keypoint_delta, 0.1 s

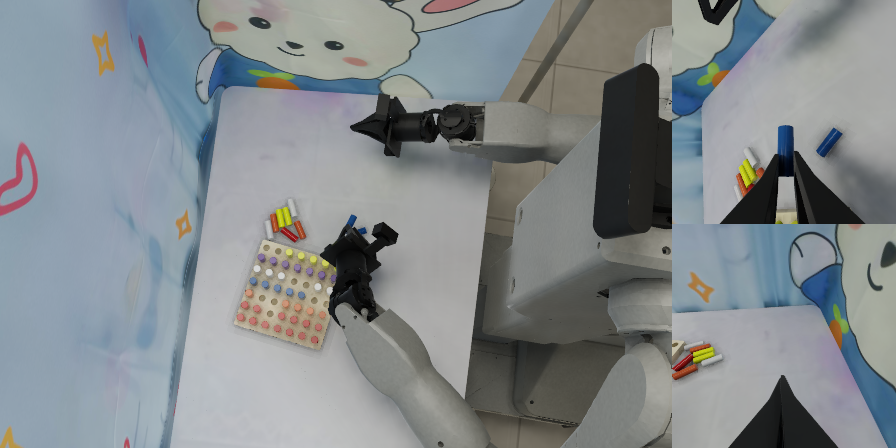R 43 1259 525, -91 39 15, 17 2 99, 0. L 28 1298 319, -1 60 80, 71 57 -41, 12. Camera 1399, 0 97 25, 100 0 0

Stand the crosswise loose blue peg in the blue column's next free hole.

R500500500 L497490484482503497504514491
